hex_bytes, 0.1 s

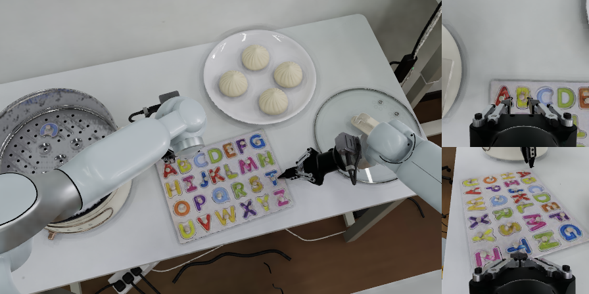R 152 1057 400, -72 70 -1, -2 -1 100, 0. L -102 1011 432, -8 98 16, 94 2 35, 25. Camera 1071, 0 91 42, 100 0 0

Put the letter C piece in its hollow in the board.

800800800800800800FFF8577CF6BA7E1827898B47
